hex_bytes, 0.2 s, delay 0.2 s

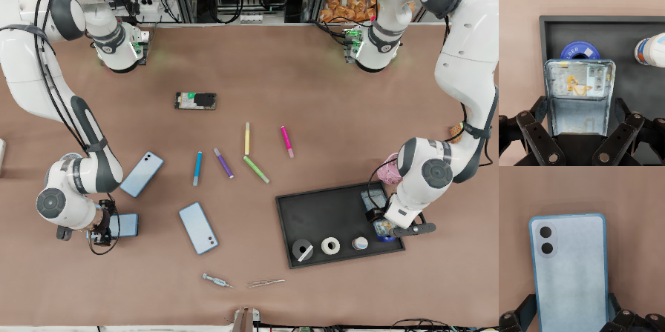R -476 1043 157, 1 100 -1, -6 1 100, 77. L 434 1019 176, 1 99 -12, -99 -1 -16, 84. Camera 1063, -1 94 34, 100 1 0

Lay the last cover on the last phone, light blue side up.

7FF7FD80980080080067180080081A800800800000
